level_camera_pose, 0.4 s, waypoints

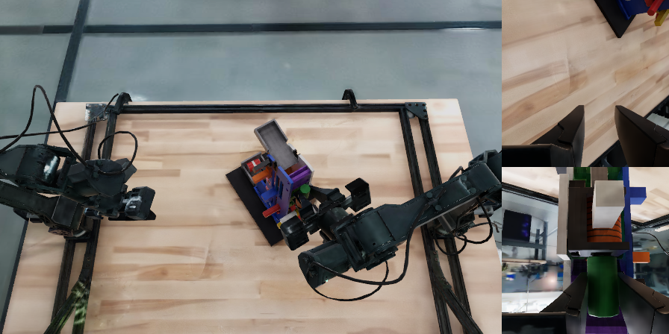R 103 779 309, -43 49 76, -86 3 -51, 20. L -227 819 274, 59 80 -9, 78 -59 -20, 21. Camera 1041, -1 90 43, 100 1 0
R526695327457549576414503449020 L443705319559580491578441480021

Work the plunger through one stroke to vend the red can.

R526695327457549576414502449000
